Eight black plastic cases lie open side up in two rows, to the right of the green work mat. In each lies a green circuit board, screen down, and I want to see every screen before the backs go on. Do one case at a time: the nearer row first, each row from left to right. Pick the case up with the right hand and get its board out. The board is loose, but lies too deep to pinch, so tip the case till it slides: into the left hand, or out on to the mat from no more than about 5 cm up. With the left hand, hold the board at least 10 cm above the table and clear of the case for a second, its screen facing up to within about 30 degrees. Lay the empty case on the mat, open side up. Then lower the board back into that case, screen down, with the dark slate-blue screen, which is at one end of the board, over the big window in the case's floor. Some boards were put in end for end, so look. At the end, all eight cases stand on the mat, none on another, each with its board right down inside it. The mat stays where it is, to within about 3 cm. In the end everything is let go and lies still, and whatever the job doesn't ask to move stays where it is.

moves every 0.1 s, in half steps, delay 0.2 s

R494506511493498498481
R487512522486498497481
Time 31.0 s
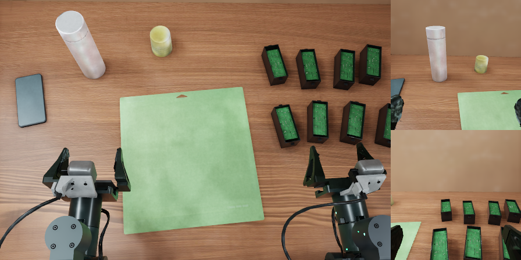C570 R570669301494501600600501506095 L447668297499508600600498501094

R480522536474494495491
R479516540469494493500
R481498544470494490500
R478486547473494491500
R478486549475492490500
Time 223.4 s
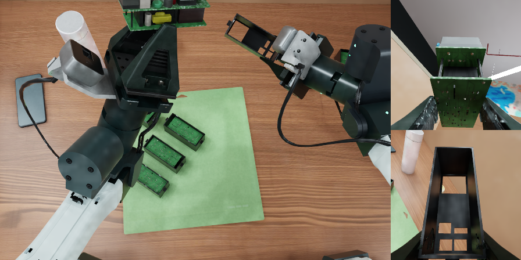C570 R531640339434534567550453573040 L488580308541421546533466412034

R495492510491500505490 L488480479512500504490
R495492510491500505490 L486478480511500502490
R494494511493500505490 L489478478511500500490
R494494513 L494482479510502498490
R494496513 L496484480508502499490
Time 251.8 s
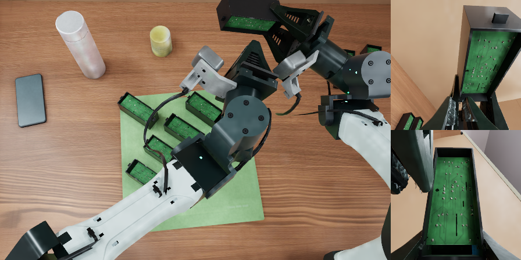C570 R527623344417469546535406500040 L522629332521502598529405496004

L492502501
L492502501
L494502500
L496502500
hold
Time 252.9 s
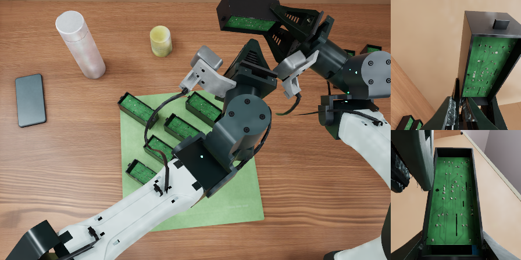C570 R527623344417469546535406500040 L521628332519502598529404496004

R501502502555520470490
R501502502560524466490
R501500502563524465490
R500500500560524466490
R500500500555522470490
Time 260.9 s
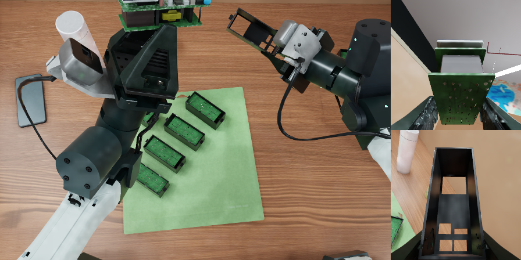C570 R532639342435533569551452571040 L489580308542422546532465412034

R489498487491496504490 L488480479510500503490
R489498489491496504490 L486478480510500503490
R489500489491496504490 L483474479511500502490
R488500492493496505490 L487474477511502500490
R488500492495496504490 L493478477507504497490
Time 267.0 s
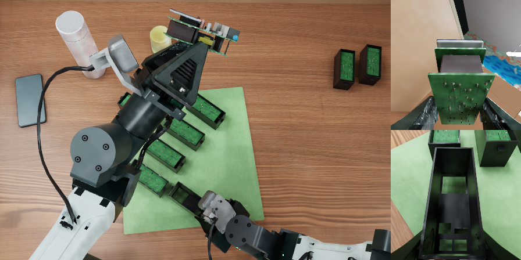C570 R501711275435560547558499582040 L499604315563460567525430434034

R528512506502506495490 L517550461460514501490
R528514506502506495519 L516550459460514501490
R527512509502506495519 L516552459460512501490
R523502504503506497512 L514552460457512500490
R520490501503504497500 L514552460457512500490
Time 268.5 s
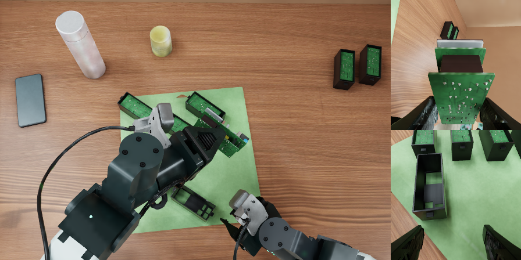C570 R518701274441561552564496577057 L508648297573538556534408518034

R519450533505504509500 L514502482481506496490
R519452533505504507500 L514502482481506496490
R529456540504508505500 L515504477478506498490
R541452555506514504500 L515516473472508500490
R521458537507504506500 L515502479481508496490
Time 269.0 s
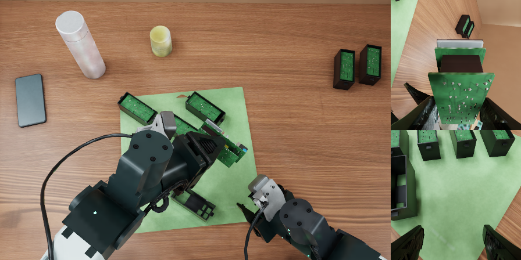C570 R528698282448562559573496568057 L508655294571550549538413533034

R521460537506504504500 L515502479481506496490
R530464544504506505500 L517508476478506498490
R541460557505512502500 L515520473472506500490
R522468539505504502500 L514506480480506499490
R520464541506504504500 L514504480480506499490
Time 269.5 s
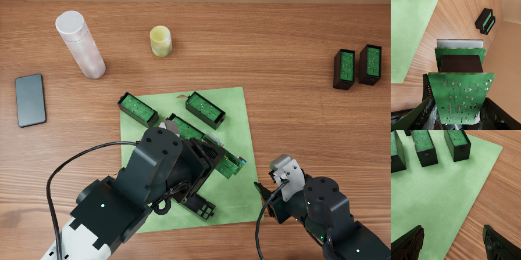C570 R538695291456561566582497558057 L508661291569559541541421546034

R529462553506508504500 L515506479478506498490
R541458566508514503500 L517518476472506500490
R523464547508506503500 L515508479480504497490
R523466549507506502506 L514508482478504498490
R533464558507510502506 L512512480475504501490
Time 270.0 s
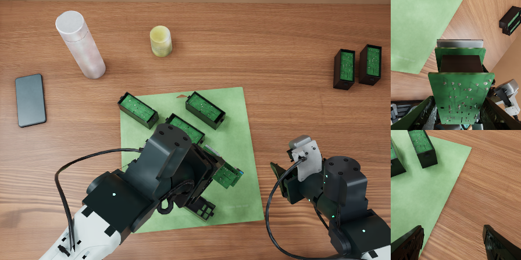C570 R549693302466561571589497545057 L508670287565570529545434560034

R545462571507516502500 L511524479469504503490
R528466549508510503500 L513510484480504499490
R528468551508510503500 L511510485481502496490
R536468559507512502500 L509520484478502500490
R549462575509518501500 L505536479471502503490
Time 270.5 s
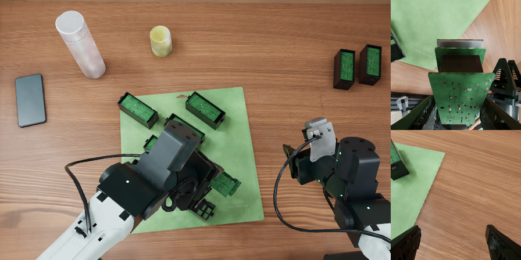C570 R558692311474562574594497535063 L508677285561578518548446569034

R530468555507512502500 L504524483477502502490
R534470553507512502507 L499522486486502497490
R544468562509518501507 L494524485492502495490
R556468577506522500500 L487540484492502495490
R539472556506518500500 L487532484490502497490
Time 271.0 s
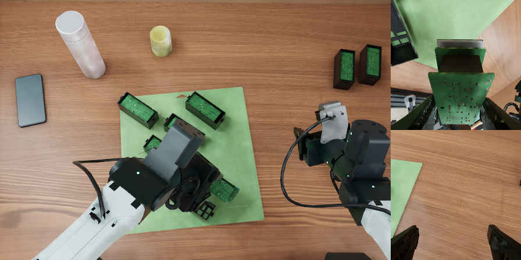C570 R566690321482561577597497525068 L508683283558581509550456574034

R541472557506520500500 L482524488489502500490
R549472565507522502500 L479520491487504501490
R563472579507526502500 L472528489484506504490
R546474557505520502500 L480522486486506503490
R545476555504520500506 L486516486489506500490
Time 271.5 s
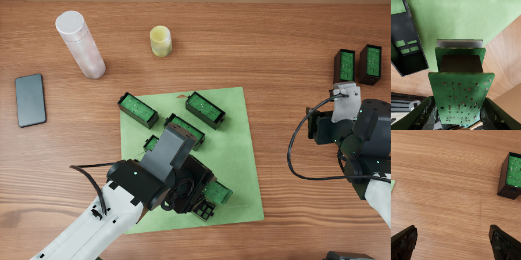C570 R574689331491561579599497514069 L505688283557582508549459576034

R549474565506522500506 L487512488491506499490
R562476577506528500500 L484516487487506501490
R548478557506522500500 L489512487489506500490
R548478557507522502500 L493508488492504497490
R553478565507524502500 L496502489492504497490
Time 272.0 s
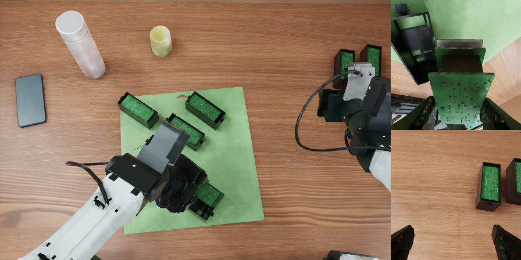C570 R583688342502561579600496501075 L501692282553585502552465578034

R563478579507526502500 L494504490492504497490
R548480557504520500500 L496504489492504497490
R547486555504516500500 L498502490494502496490
R548492558504510500500 L500500489494502496490
R549500560503508501500 L500500489494502496490
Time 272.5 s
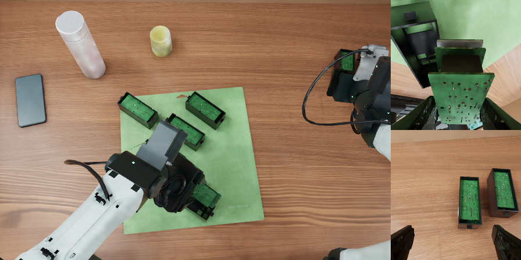C570 R594688354513560579599496487075 L499694282551586500553468578034

R537498546503506501500 L500500489494502496490
R519504531 L500500489494502496490
R508510521 L498500490494502496490
R504516516 L499500492
R504520509 L500502494
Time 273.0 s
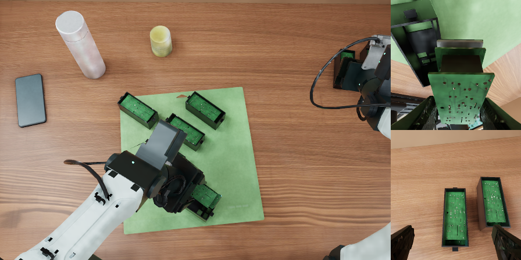C570 R601690361517560578598496482075 L499693281552585499553468578034

R502524506
R503524501
R501530497
R500532496
R500534496
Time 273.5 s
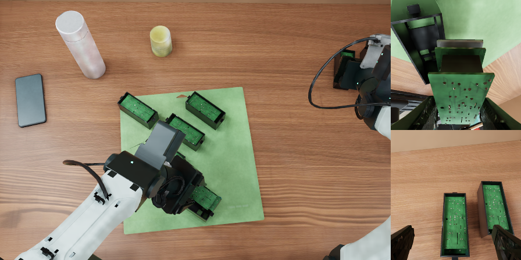C570 R601691363517558580598496482075 L499694280553585497554469578034

R500534496
R500528496
R500522496
R500516496
R500516496
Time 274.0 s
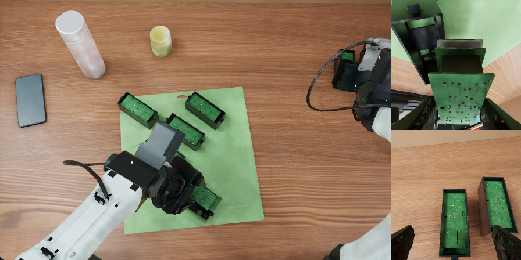C570 R601694363517558580598496482075 L499694280553585497554469578034

R499514496
R499508498
hold
hold
hold
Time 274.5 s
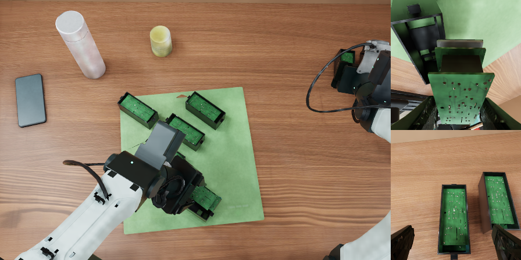C570 R601696362517559579598496481075 L499694280553585497554469578034

L497504499498498501490
L494508496496496501490
L493512492495494504490
L492512490495492504490
L493510494497492503490
L494510496497490503490
L495508498499490503490
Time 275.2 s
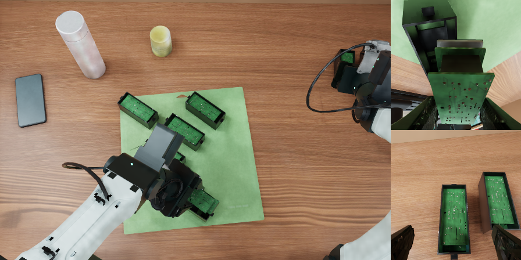C570 R601697362517559579598497481075 L498696279552585495553472580034

L497506499499490503490
L498504501501492502490
L499502503501492502490
hold
hold
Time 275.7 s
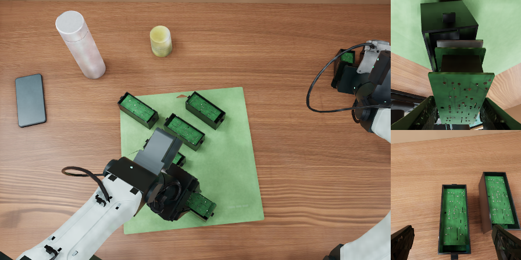C570 R601697362517559579598497482075 L497699277551586495550476583034

L501496504
L501496504
L503496503
L503496501
hold
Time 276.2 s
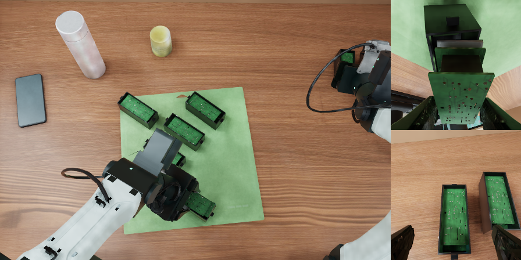C570 R601697362517559579598497482075 L496699277550586496548476585034

hold
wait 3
L495502498
L490504495499502503490
L485504495497502503490
L483504494495504504490
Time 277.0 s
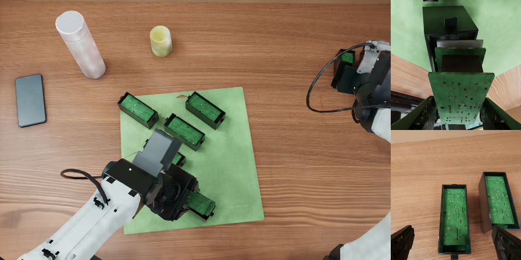C570 R601697362517559579598497482075 L496698278550586497547476585034

L481504495495504504490
L482504498
L485502499499502503490
L484502498
L490506502499502503490
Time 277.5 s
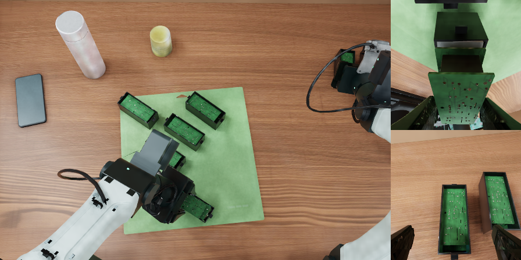C570 R601697362517559579598497482075 L494699276548588494549479585034

L498508505
L502512506500504504490
L502514506500504504490
L503516507495504508490
L507518508492504514490
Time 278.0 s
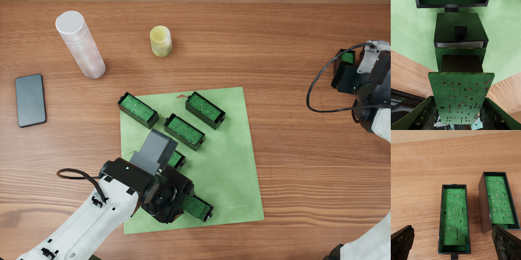C570 R601697362517559579598497482075 L493699276548588494549479584034

L508516510491504516490
L510510513493502516490
L511510513493500516490
L511512513491500516490
L509508512492498514490
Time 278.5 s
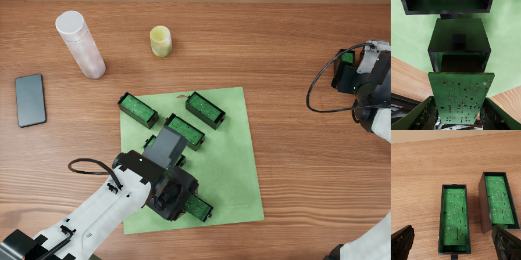C570 R601697362517559579598497482075 L495703276540591489553487584034

L509508512493498516490
L511508511494498517490
L509508512494498513490
L506504510497498508490
L503502507
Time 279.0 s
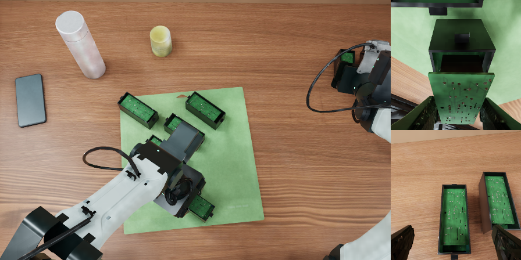C570 R601697362517559579598497482075 L496705277532593484554496584034

L503500507
L503500507
L503500507
L502500506
L501500504
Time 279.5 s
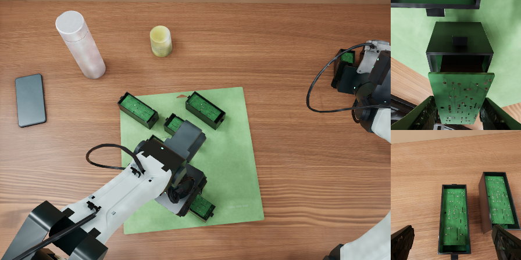C570 R601697362517559579598497482075 L497705278530594483554498584034

hold
hold
hold
hold
R499514503500500500489 L501500502501500502515
R500530504500498500489 L501500502501500502515
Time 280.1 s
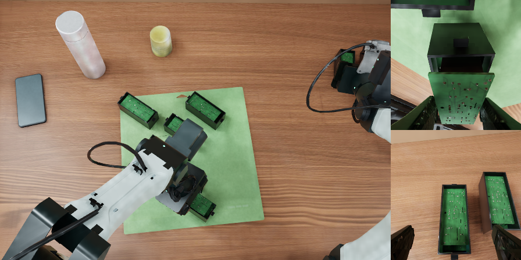C570 R601697362517559579598497482075 L497705278529594483553499585034

R498556501498498501494 L500500500500500500510
R496576495496496500500 L496504495
R496580491494496500500 L496494495
R496574489492496501500 L496484495
R496558491494498500500 L499470498
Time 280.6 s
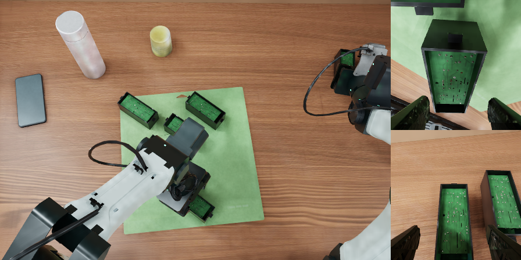C570 R602703364517556581598497481064 L497705279529594484554498584048

R495542493 L504460505
R495534493 L505458509507500495500
R495528493 L505464509507500495500
R495524491 L503468507507500495500
R495520491 L502470506505500496500
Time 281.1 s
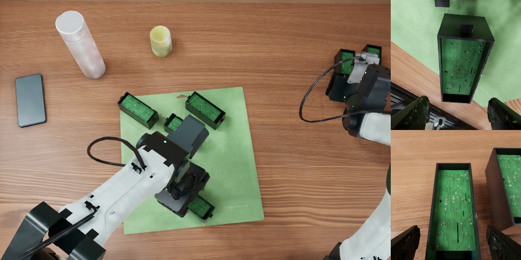C570 R602711364517557580598497482064 L497701278527594481553502585048

R495520493 L502468506505500496500
R495520493 L503468507507500495500
R495520493 L503468507507500495500
R495518493 L502472506507500495500
R495516493 L503478507507500495500
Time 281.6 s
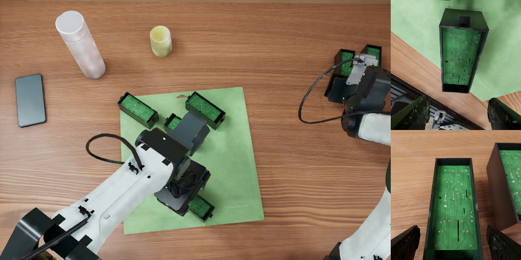C570 R602712364517557580598497482064 L497698278527594481553502585048

R497514493 L500484506505500496500
R495514493 L500486504
R495514493 L501486504
R495512493 L501486504505500496500
R497508497 L501488504
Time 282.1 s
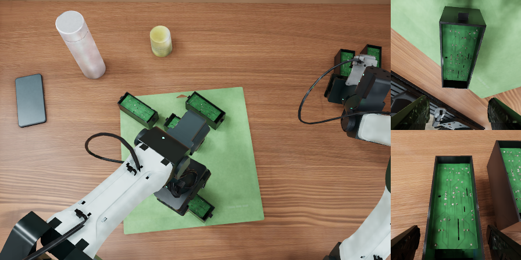C570 R602713363517558580598497482064 L497696278528594481553501585048

L501492502
hold
hold
hold
R500498500500498500465 L501490502502502499460
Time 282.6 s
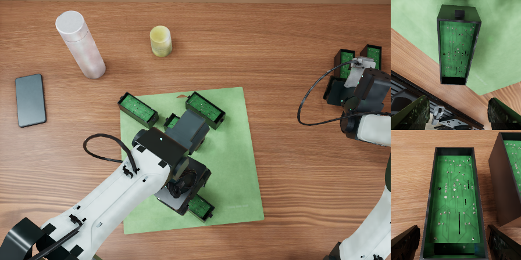C570 R601714363516559579598497482064 L497694278529594483554499584048

R500498500500498500466 L501482502502502499460
R500498500500500500485 L505466507513504499483
R500498500500500500491 L507456508521506498500
R500490500500500500491 L507452512530508499500
R500482500500500500491 L508456514532508500500
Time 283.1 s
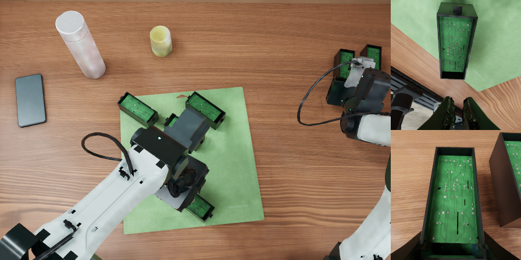C570 R601714363516559579598496483040 L497692278529594484554498584005

R496458500 L507462517536506503500
R493434498502498499490 L505464519536506503500
R486406501514492492490 L507462523536504503500
R479384506527486485490 L508462527536502503500
R480396510527486487490 L507476523527500502500
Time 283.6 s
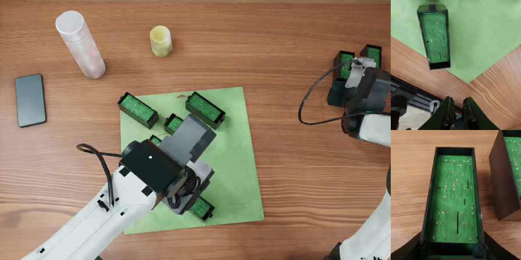C570 R601713361515562577599496483040 L499680280531595504559477577005

R472394511532480483490 L507476523527498502500
R464396506535476480490 L509472524529498502500
R452392499537472475490 L513462527534500500500
R446386499541468473490 L514458531539498500500
R443388496542468471490 L513458534539498500500
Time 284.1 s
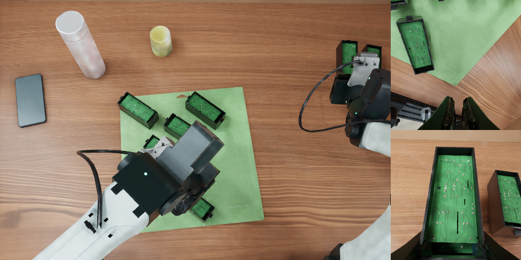C570 R597700360512548587599489492040 L502674283532592521561463570005

R440394493540468471490 L513460534539496500500
R436400490539468472490 L512458536539494500500
R434398491539468472490 L512458536539494500500
R434398489540468471490 L510460537537492501500
R431400488540466471490 L510462537537492501500
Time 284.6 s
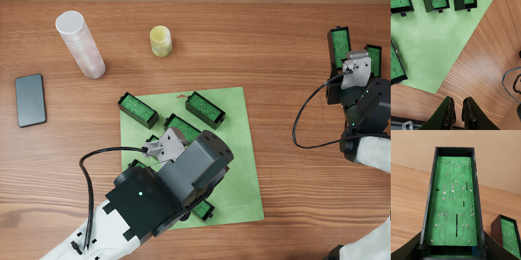C570 R587685359501525597596473506040 L506665288536583543560444557005

R430404484540466471490 L510462537539492500500
R427406483541468473490 L510462537539492502500
R426406480541468473490 L506470536537492503500
R426408480541468473490 L504476537536490505500
R427410477541468473490 L503482535534488506500
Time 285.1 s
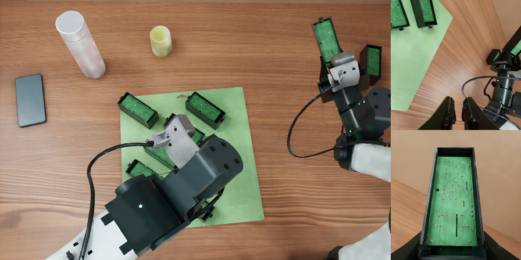C570 R575672358483504599588455517040 L511654295540567563554428542005

R427410477543468473490 L503486535533488507500
R426414475540468471490 L504490537530486505500
R426416475540468471490 L504494537530486505500
R424412476543468473490 L506500538528486506500
R425402478546468474490 L507506540527484509500
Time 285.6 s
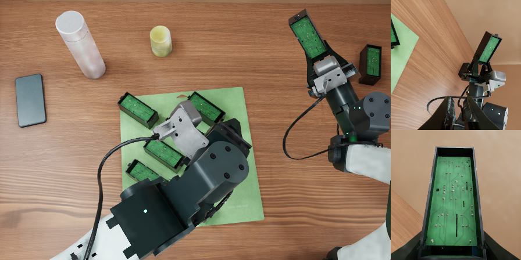C570 R563662355465488593576439521040 L514644302540548578547416527005

R426400480547468473490 L508506542526484507500
R428396481550470474490 L508508542526482505500
R430398480548470475490 L508510542524482506500
R429404478546470474490 L507512545522480507500
R431404477546470474490 L505514547519480505500
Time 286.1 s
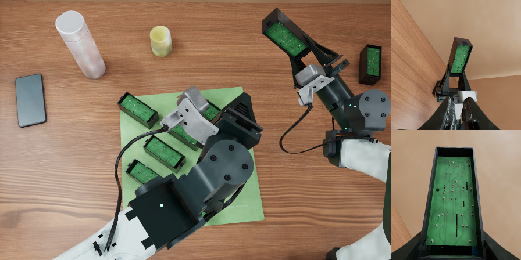C570 R548651350442476577558421519040 L518633310535521591535407508005

R433404477548470475490 L504516550519480504500
R438404479543474477490 L504516554513482506500
R445412481536478482490 L498520556507484508500
R454420481531482486490 L498510556505486507500
R465422481530486488490 L498496546505490502500
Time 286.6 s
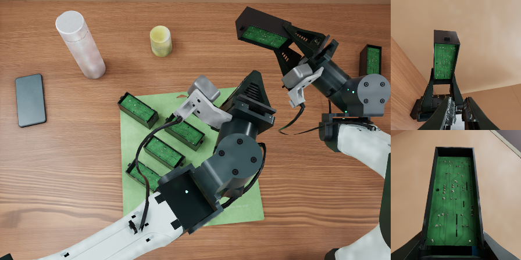C570 R536640347425471559543410510040 L522629317529505596529404496005

R475424484523492493490 L500496539503494503500
R480426486518496497490 L498504533
R484422487518500502490 L501508530
R486416486519500504490 L502510527
R489416487517502504490 L506512526
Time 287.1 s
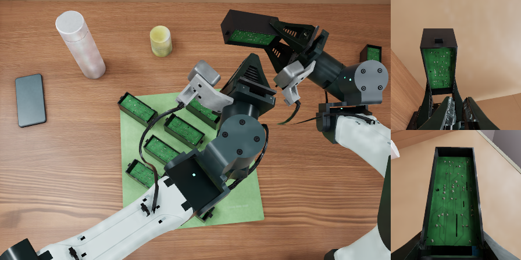C570 R529636346417474548534406507040 L521627325523502597529405495005

R491418488515502505490 L506512526
R492418490517504504490 L506514526
R495422491517504504490 L506516521
R496428491515504505490 L507518517
R499432492515504505490 L506520515498500505500
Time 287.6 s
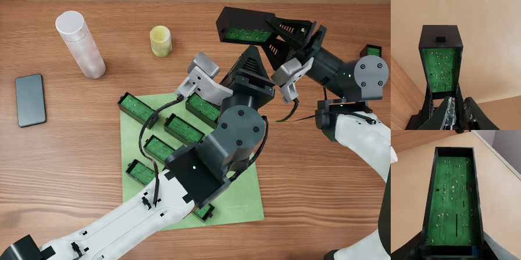C570 R527633345416474547533406507040 L520626328522501598529404495005

R501432491513506506490 L506518515
R501432491513506506490 L506518515
R501432491515504505490 L506518515
R502442495513504506490 L504514511
R502468499506504504490 L502506506
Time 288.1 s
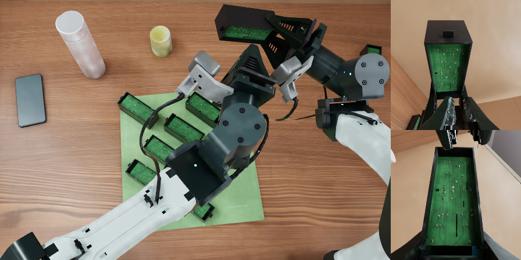C570 R526629344416472546533406505040 L521627329522502598530405495005

R501492502
hold
hold
hold
hold
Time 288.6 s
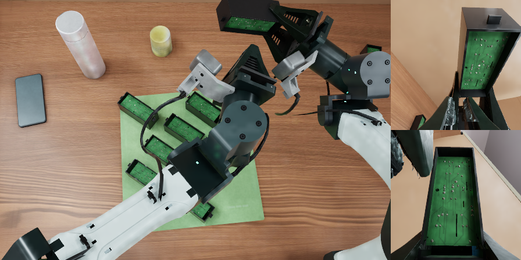C570 R526624344417469547535406499040 L521628330522503597531405496005

hold
L498500507
L499500513501496497500
L500500517501494497500
L501502514499494498500
L497502508499494498500
L493500503
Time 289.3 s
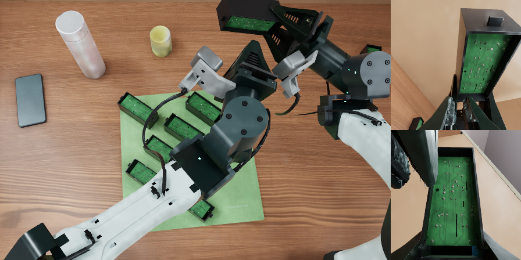C570 R527624344417469547535406500040 L522628332521502598530405495005

L492502501
L492500501
L494502500
L494502500
L494502500
L496502501
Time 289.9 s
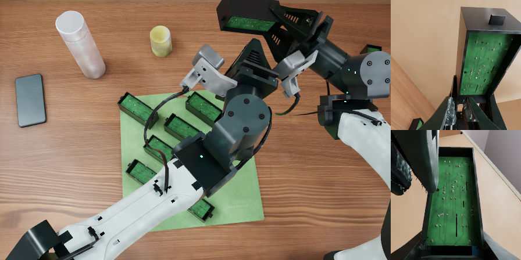C570 R527624344417469547535406500040 L522628332521502598530405495005

hold
hold
hold
hold
R500502500514504492490
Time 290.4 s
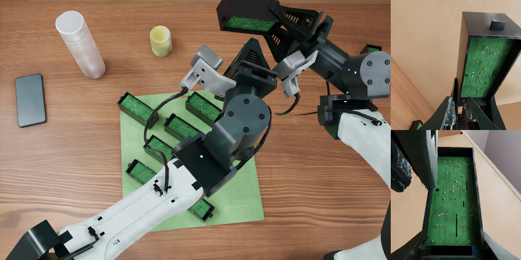C570 R527624344417469547535406500040 L521628333519502598530405496005

R500502500528510483490
R500502500544516474490
R500500500556520467490
R500500500562522465490
R500500500565524464490
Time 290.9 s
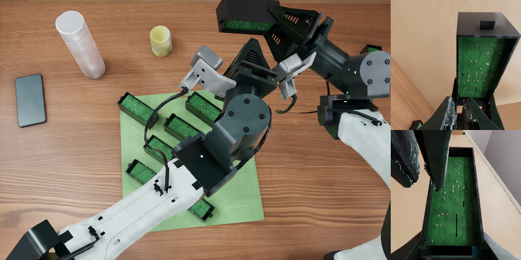C570 R526624344417469547528405487040 L521628333519502598530405496005

R500500500562522465490
R500500500556520467490
R500500500541514478490
R499500498527508485490
R499500498502500499490
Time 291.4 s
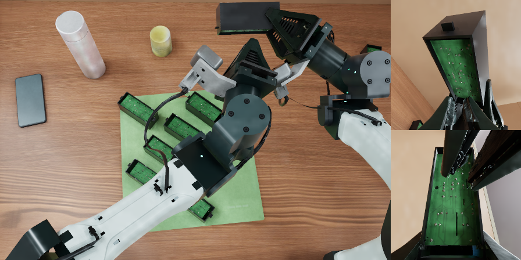C570 R526625344417470546507411454040 L521628333519502598530405496005

R499498498485494510490
R500500500469488519490
R500500500458484525490
R502500499451480528490
R502500499448480531490
